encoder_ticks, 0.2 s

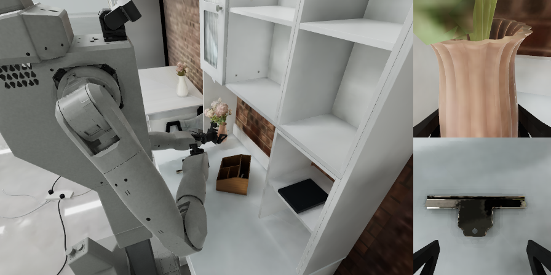R joints -24 -29 70 100 -15 -43 20, 374 133 96, 12 60 -79, 98 -17 2, 89. L joints 1 7 6 -70 7 -10 -5, 655 379 86, 96 22 -14, 22 -97 -1, 67. Camera 76 -779 940, 31 77 -56, 93 -37 0
1780,1721,2849,3190,1881,1560,2276,89,2058,2128,2111,1254,2133,1930,1996,67

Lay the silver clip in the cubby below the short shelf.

1780,1736,2851,3176,1883,1566,2273,90,2058,2128,2111,1254,2133,1930,1996,60
